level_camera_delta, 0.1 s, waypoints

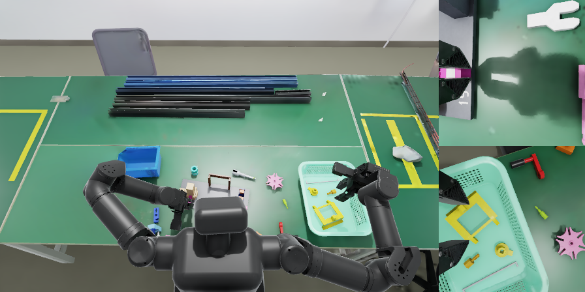R 541 1133 471, -16 98 6, 36 0 93, 51. L -173 1341 480, 7 97 24, -99 3 17, 14. Camera 1384, 0 84 54, 100 1 0

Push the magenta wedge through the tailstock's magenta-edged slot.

R499500501500500500499 L502499511499500500486
